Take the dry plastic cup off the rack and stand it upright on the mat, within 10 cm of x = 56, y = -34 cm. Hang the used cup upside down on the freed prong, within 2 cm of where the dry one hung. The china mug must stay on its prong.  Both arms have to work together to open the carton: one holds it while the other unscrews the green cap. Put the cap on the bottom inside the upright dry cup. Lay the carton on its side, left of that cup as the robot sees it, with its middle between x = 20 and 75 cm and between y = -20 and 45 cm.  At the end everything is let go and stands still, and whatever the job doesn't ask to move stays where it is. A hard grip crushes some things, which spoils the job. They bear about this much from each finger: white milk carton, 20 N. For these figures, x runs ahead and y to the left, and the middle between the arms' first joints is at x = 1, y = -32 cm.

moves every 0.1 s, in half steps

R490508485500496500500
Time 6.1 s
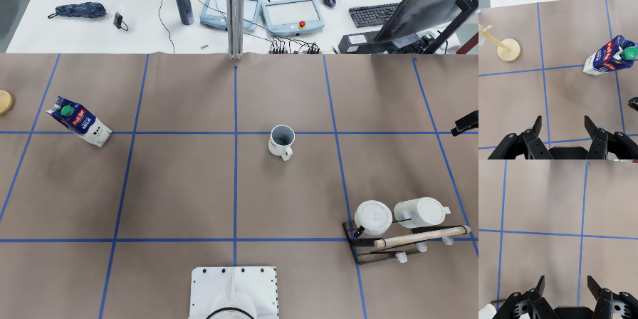C569 R667649329506600499600494506087 L316642314498600505600502491088

R466530443499482498500
R432552382499464498500
R396562316499444498500
R366552261498428501500
R387534300498440501500
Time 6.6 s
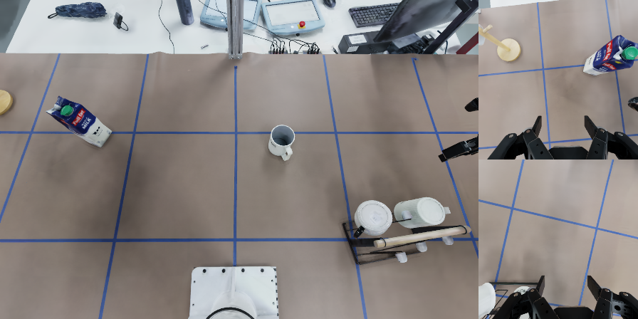C569 R657656310507600500596494526087 L316642314498600505600502491088

R378504285498434507500
R377476288498436510500
R378456295497438513500
R397450331499448511500
R428458383499464508500
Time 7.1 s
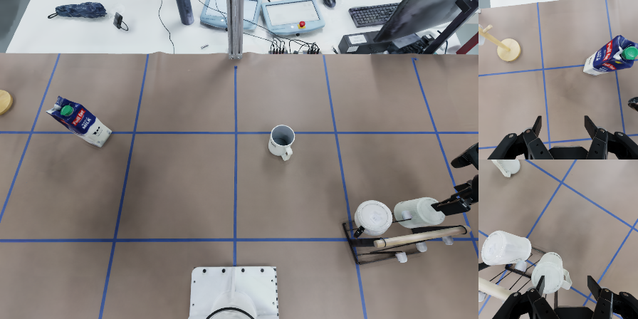C569 R640655281503600500584498554087 L316642314498600505600502491088

R456470430499478506500
R476484465501488504500
R489492483
R494496492
R497498497
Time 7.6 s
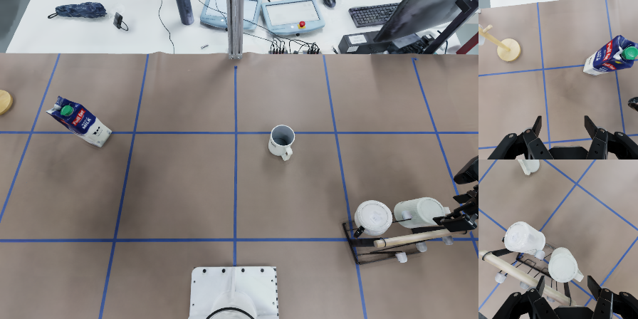C569 R635651273500600500579500562087 L316642314498600505600502491088

hold
hold
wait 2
R493506504499494498500 L511494501506506495500
R485510507499486498500 L520486502514512491500
R479514509499482498500 L528482503518516488500
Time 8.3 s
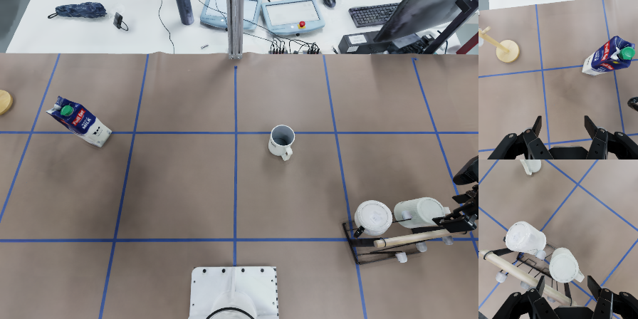C569 R634652273500600500577500563087 L317642314500600507599501489088

R481524508500484500500 L531480503520516486500
R487534506500488500500 L531480503520516486500
R493542504500492500500 L528480503520516486500
R497546503 L528480503518516488500
R498542501 L523482502515514490500
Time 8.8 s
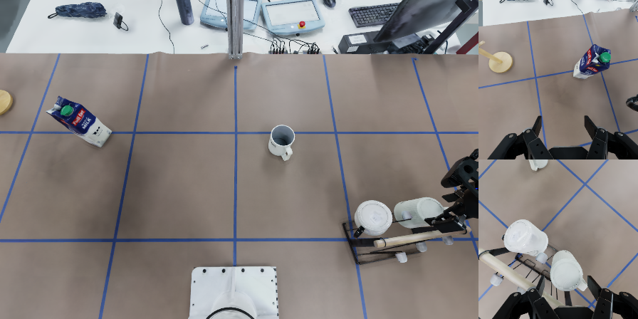C569 R632656274500600500573500568087 L321639314507598516598496482088

R498542501 L524482501517514489500
R498544501 L524482501517514489500
R498546501 L527482501518516488500
R498544501 L525482502518514488500
R498534501 L530480501523518487500
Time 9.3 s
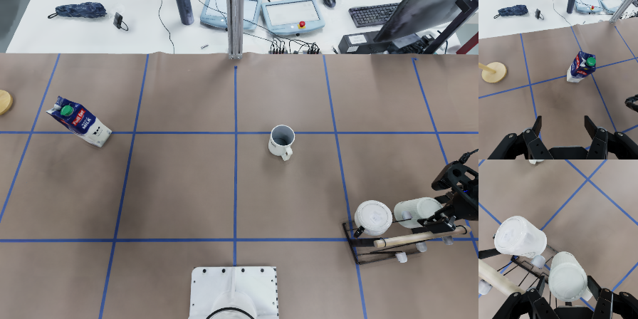C569 R632663274500600500573500568087 L326636315515596525596492473088

R498522501 L533478502524520485500
R498514501 L533476502524520485500
R498508501500500500474 L535474502526520484500
R498504501500500500474 L538474502526522481500
R498502501500500500474 L537474501524520483500
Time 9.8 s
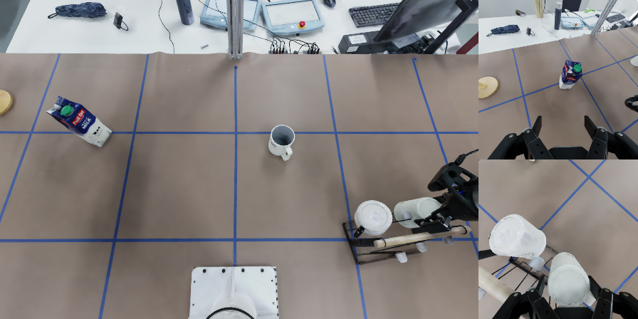C569 R632665274500600500573500568084 L331633315526590535592489461088

R500494503 L538474502524522483500
R500484503500500500481 L540474501527522483500
R500480503500500500484 L537474501526520484500
R500468503500500500484 L534476500524520485500
R500460503500500500484 L531478500521518485500
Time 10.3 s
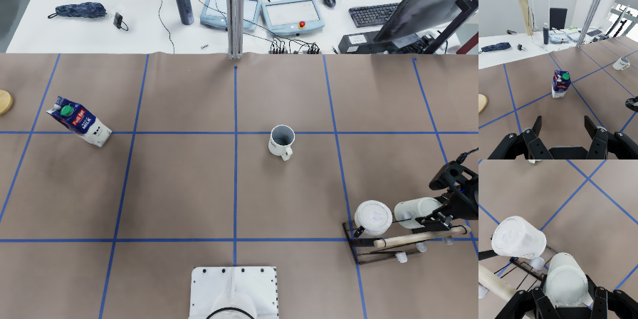C569 R632663274500600500573500568077 L336629316537583542586487451088

R500454503 L531480500521518485500
R501454502 L530480501520518486500
R501452502 L531480503520518486500
R500450503 L531480503520518486500
R501450504 L531480503520518486500
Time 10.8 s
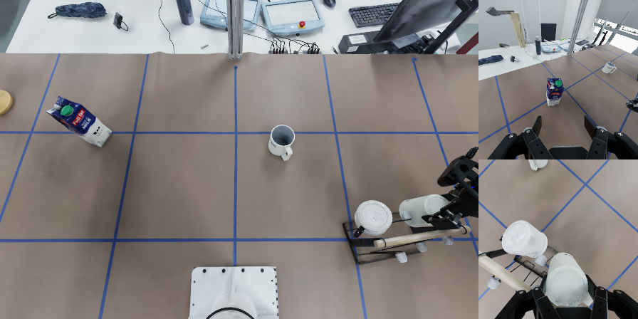C569 R632656275500600500573500568077 L341626316547575547580486441088

R501450504 L530480501520516486500
R501450504 L530480501520516486500
R500450503 L530480501520516486500
R500450503 L530480501520516486500
R498450504 L530480501518516488500
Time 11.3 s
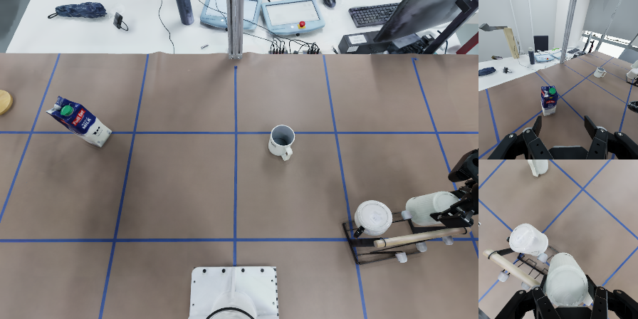C569 R632649275500600500573500568077 L346623316556566550573488433088

R500462503 L523484502514512491500
R500464503 L523486502514512491500
R500466503 L520486502514512491500
R500466503 L520486502514512491500
R498466504 L520486502514510491500
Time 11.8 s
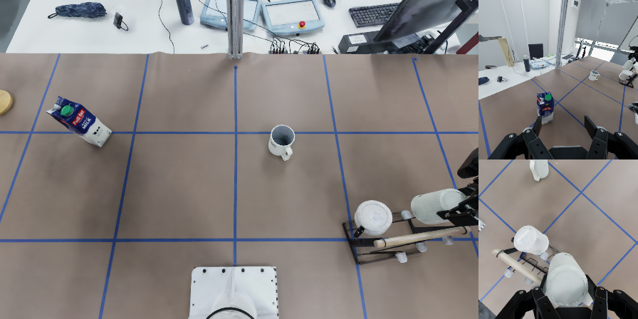C569 R632644276500600500573500568077 L349621316563559550568489428088

R497468503 L518486500512510493500
R498470501 L517488502512510493500
R498476501 L514490501511508494500
R500478503 L514492501509508495500
R500480503 L513492503508506494500
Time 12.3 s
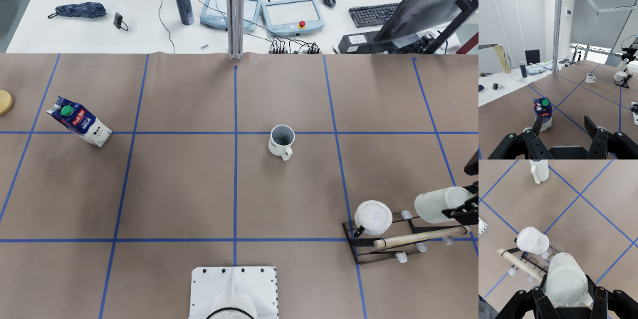C569 R632640276500600500573500568077 L351619316567554551564491424088

R500480503 L511492501506506495500
R500482503 L511492501506506495500
R498482504 L511492501506506495500
R497484503 L508494501506504498500
R498484501 L508494501506504498500
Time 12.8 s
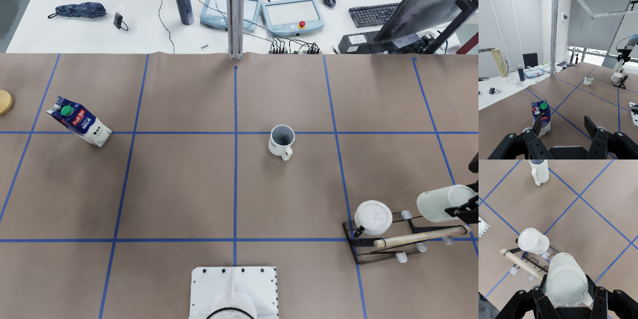C569 R632638277500600500573500568077 L353618316570551550562492422088

R498486501 L507494502506504498500
R498488501 L507494502505504496500
R500488503 L507496502505504496500
R500488503 L507496502
R500488503 L506496501
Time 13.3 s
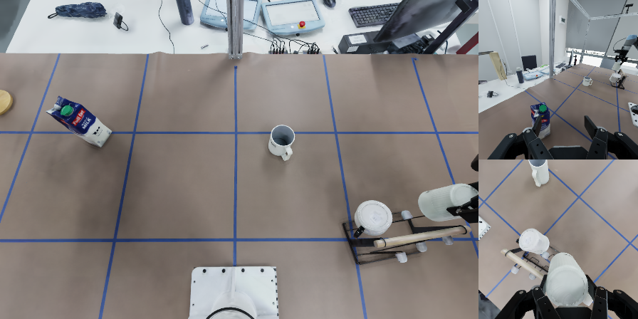C569 R632636277500600500573500568077 L354618316571549550561493421088

R498488501 L506496501503502497500
R498490501 L506496501503504497500
R498490501 L506496501503504497500
R498490501 L507496502504504499500
R500490500 L506496501504504499500
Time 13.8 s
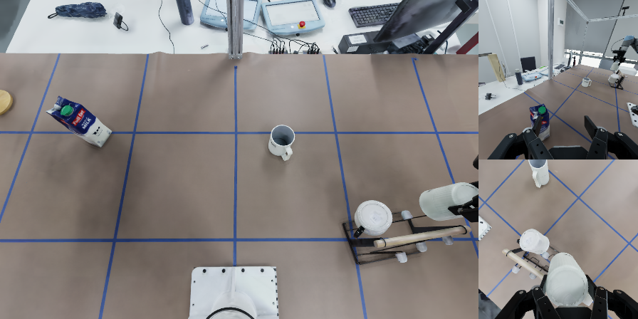C569 R631635277500600500573500568077 L354617316573547550559494420088

R500490500 L506496501
R500490500 L506496501
R500492500 L504496502
R500494500
R500496500
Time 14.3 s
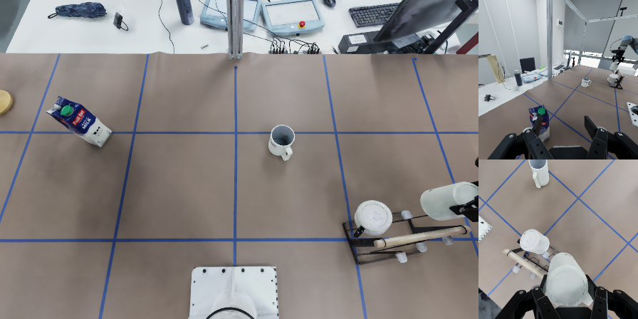C569 R632634277500600500573500568077 L355617316573547550559494419088

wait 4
R492502506500500503490
R475510523501502507490
R445522550503502516490
R407534582505502525490
R365540613507502533490
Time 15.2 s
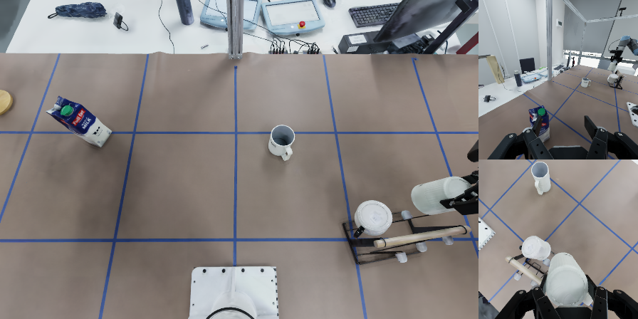C569 R626636283495600501573503568077 L355617316573547550558495419088

R322540639506500542490
R280534657504500549490
R319522626502500540490
R291510630500498544490
R261492631497496547490
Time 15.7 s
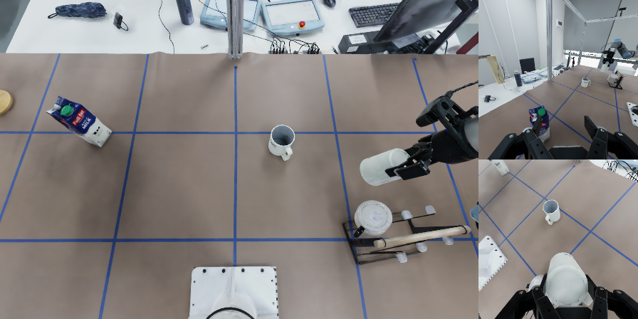C569 R597640303473596504571518568077 L355617317573546550558495419088

R305490603498496538490
R271472608493492542490
R245452606490490544490
R293458582491490536490
R268438580489488537490
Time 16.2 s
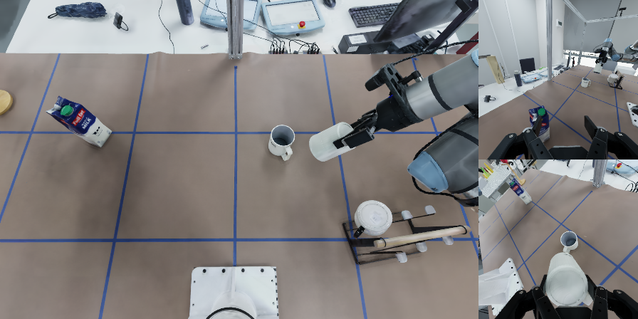C569 R563635320452588499563535570077 L355617317573546550558495419088

R253420571488486539490
R302432552489488530490
R287416546487486531490
R288404535487484529490
R286394526487482529490
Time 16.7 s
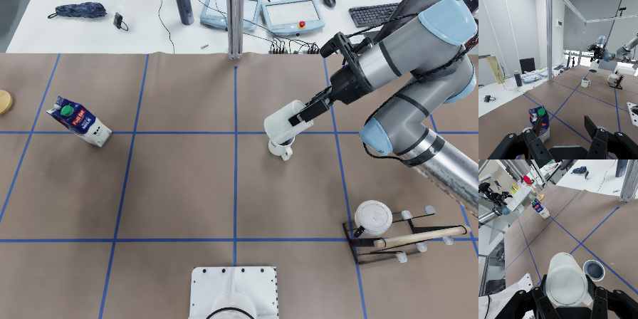C569 R531624329438578491551549571077 L355617317573546550558495419088

R297392517488482526490
R327402507489482522490
R370424503490486516490
R416450499493490511490
R451472497495494507490
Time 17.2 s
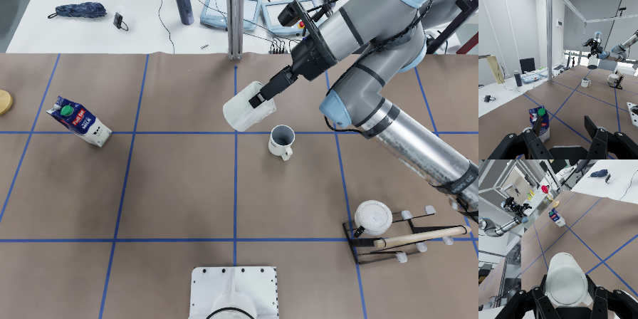C569 R507610330431570482539557572077 L355617317573547550558495419088

R475488498
R487496497
R493500498
R496502498
R496502498
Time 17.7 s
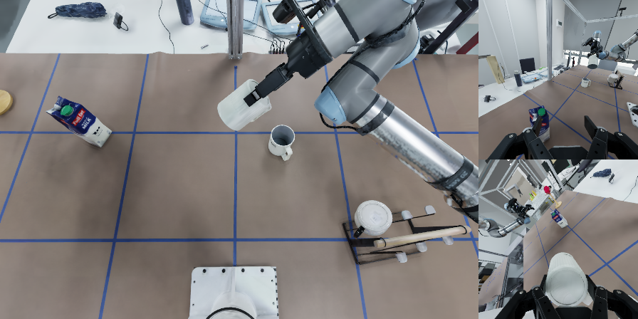C569 R505609330431569480538558572077 L355617317573547550558495419088

R497502500
R499502498
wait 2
L511502507503502497500
L544502528507504496500
L597502558515510496500
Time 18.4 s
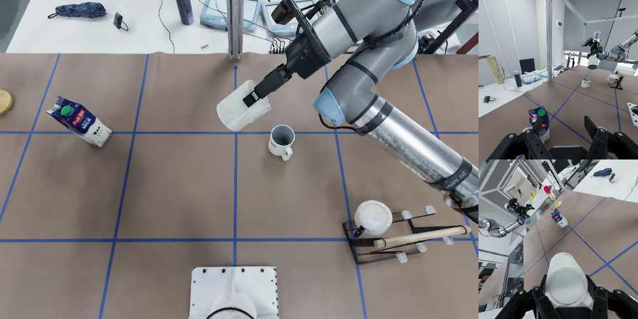C569 R505609330431569480538559572077 L356617317574546550558495419088

L666502589525516495500
L737504608532520492500
L705504588528518493500
L757504586532518489500
L696504559524514491500
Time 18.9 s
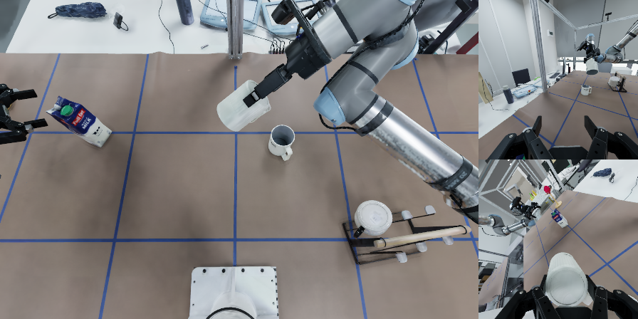C569 R505609330431569480538559572077 L386618331580536549550505414088

L755504555530514486500
L698504536522510489500
L763504527527512486500
L706502515521508488500
L766500499526508484500
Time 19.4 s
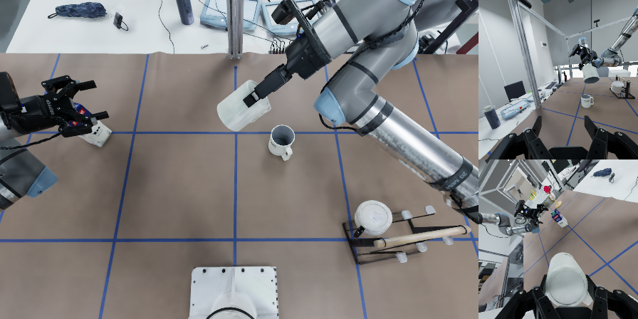C569 R505609330431569480538559572077 L420618337584524548546513412088

L707498493520506486500
L755496474522504482500
L786490451522502479500
L735492455517502483500
L745486436517500483500
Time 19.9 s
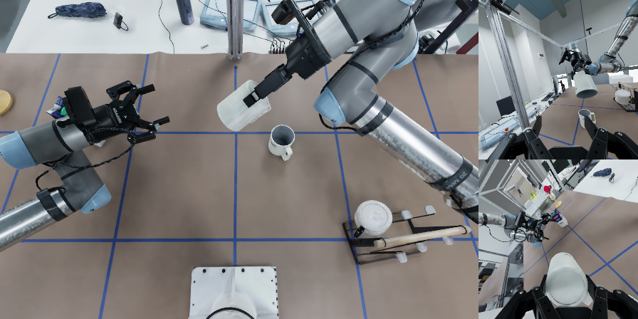C569 R505609330431569480538559572077 L454618335587513548545519413088

L729482426513498484500
L711482423511496485500
L669482431508496488500
L614486450506498492500
L568490470503498495500
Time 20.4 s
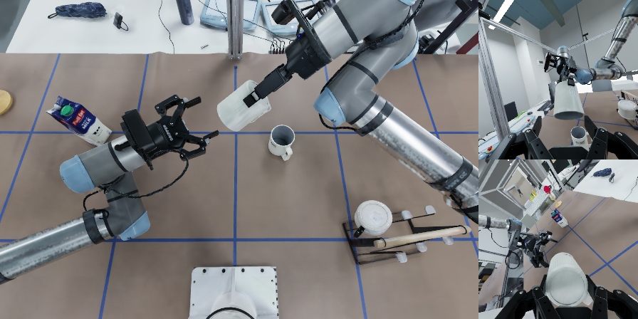C569 R505609330431569480538559572077 L485616324587503549548521415088

L536494484
L519496492
L509496495
L506498498
L503498497
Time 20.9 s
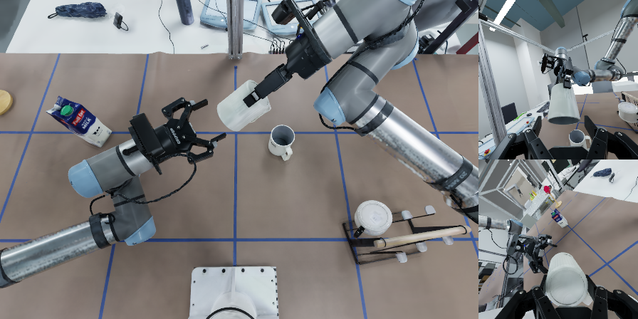C569 R505609330431569480538559572077 L488616323587502550548521415088

hold
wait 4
L511504504
L521508506503500503500
L528510508
L534512513
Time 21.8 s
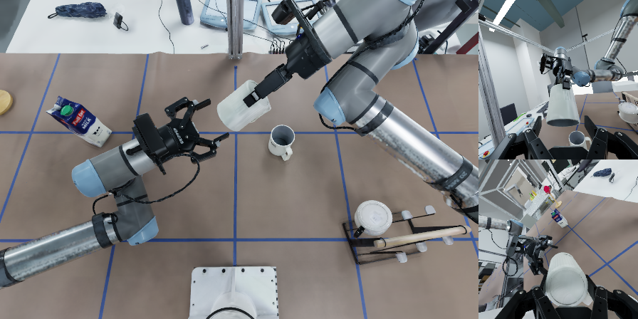C569 R505609330431569480538559572077 L490616323587502550548521415088

L540510517
L541508521
L538506521
L538504521
L537502524
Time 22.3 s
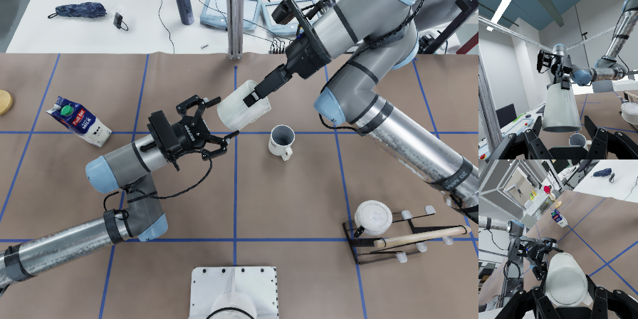C569 R505609330431569480538559572077 L496617325587502550548522415088

L539502525
L540502527
L531502521
L521502516
L512502511
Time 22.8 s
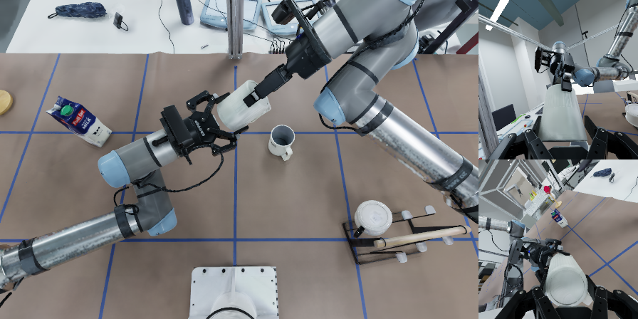C569 R505609330431569480538559572077 L502617328587502550548522415088

L505500506502500499474
L501500504502500499474
L498500501502500499474
hold
L499500498500500500480
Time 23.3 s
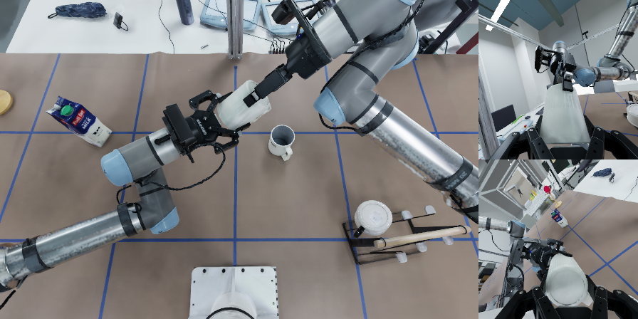C569 R505609330431569480538559572077 L502617329587502550548522415082

L499500498500500500480
L499500498500500500480
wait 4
R501502502500500500514
R501502502500500500510
R501502502500500500510
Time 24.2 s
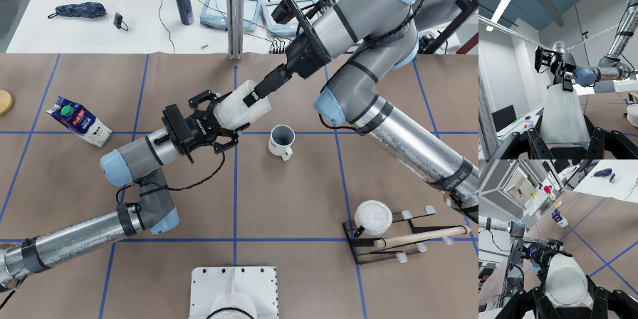C569 R505609330431569480537559572077 L502617329587501550548523415082

R501502502499500498510
R501502502499500498510
hold
hold
hold
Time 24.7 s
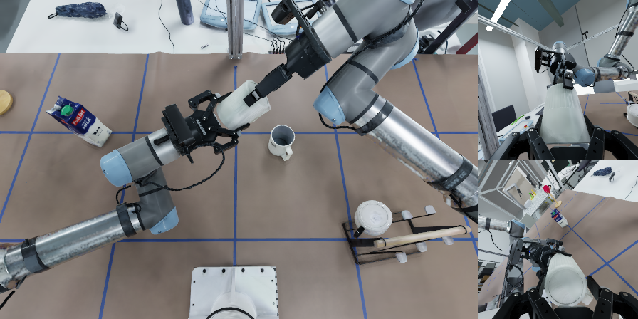C569 R505609330431569480538559572087 L502617329587502550548523415082

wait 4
R507492502
R514484504
R522478505
R526474507
R529474507
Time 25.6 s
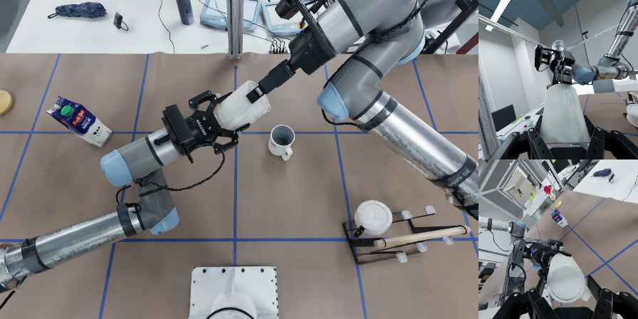C569 R507607331431569480538559572087 L502617329587502550548522415082

R529476507
R526478507
R525480505
R522482505
R521484503
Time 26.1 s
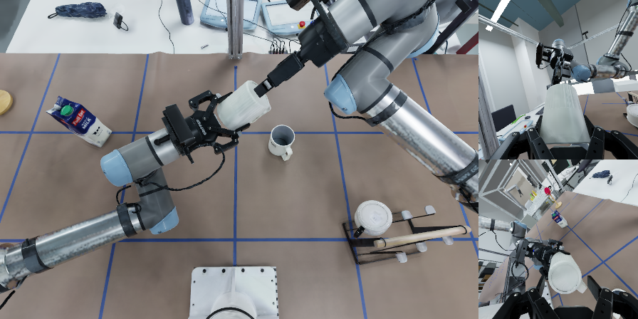C569 R510603332431569480538559572087 L502617329587502550548522415082

R518484503
R518486503
R515488503
R514490501
R513492503
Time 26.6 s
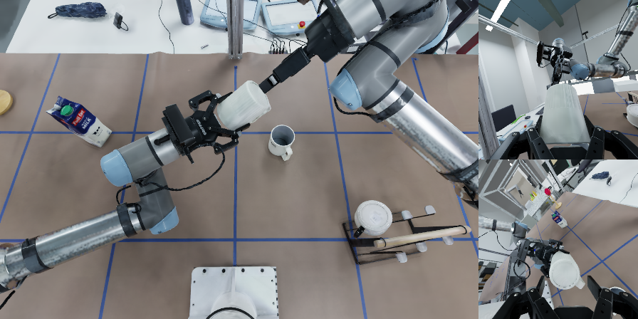C569 R513601333431569480538559572087 L502617329587502550548522415082

R513492503
R511492501
R511494501
R511494501
R508496501
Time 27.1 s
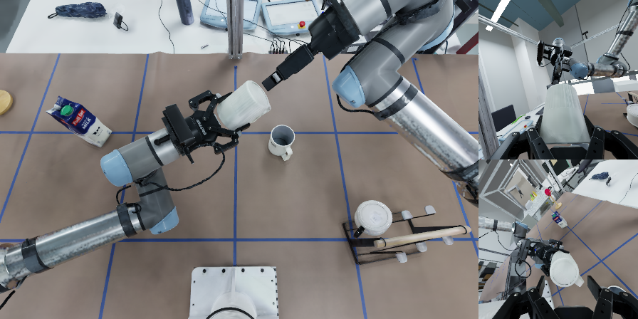C569 R514600333431569480538559572087 L502617329587502550548522415082

R508496501
R508496501
R508496501
R508496501
R508496501
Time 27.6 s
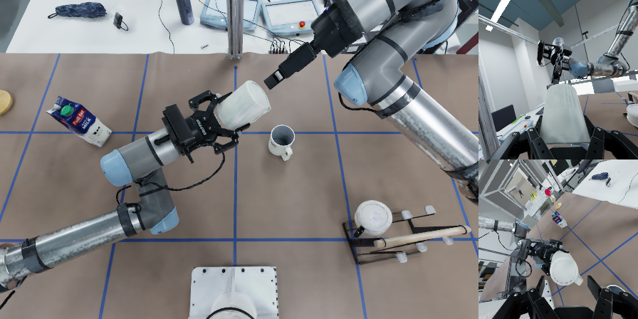C569 R515599333431569480538559572087 L502617329587502550548522415082

R508496501
R508496501
R508496501
R508496501
R506498501 L500500500459500479490
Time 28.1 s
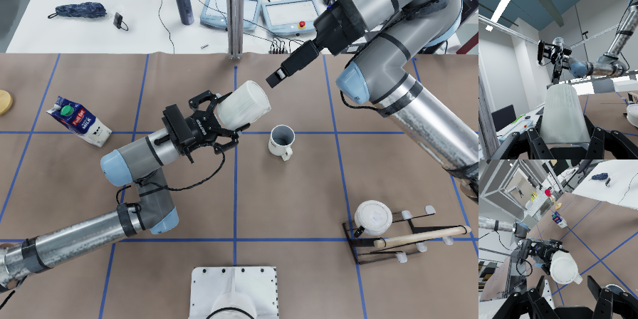C569 R516598333431569480538559572087 L502617329587502550548522415082

R506498501 L500500500419498455490
L500500500382498432490
L498500501357498418490
L497500500343496409490
L497500500337496406490
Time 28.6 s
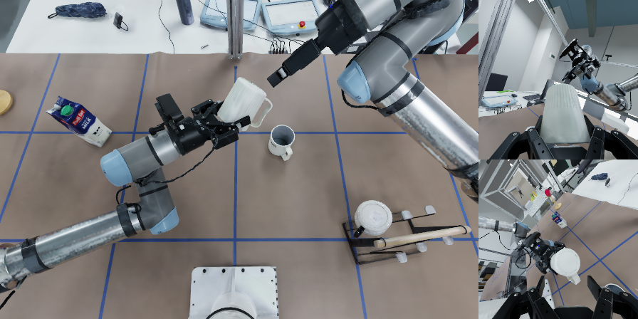C569 R516598334431569480538559572087 L502617329587502550546458422082

L498500501330496404490
L497502500325496400490
L499502498321496399490
L499502498316496395490
L499502498310496392490
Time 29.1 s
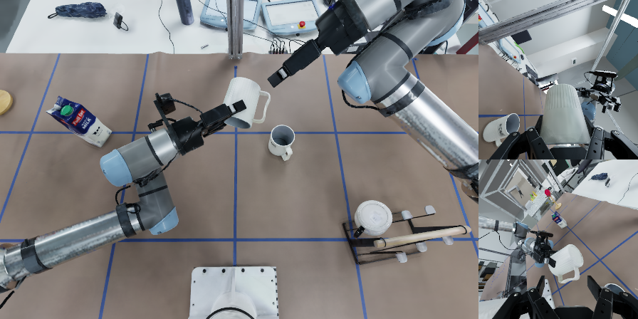C569 R516598333431569480538559572087 L502617329587502550514403480082

L500502500306496387490
L500500500341498408490
L500500500376498428490
L500500500411498449490
L500500500446500469490
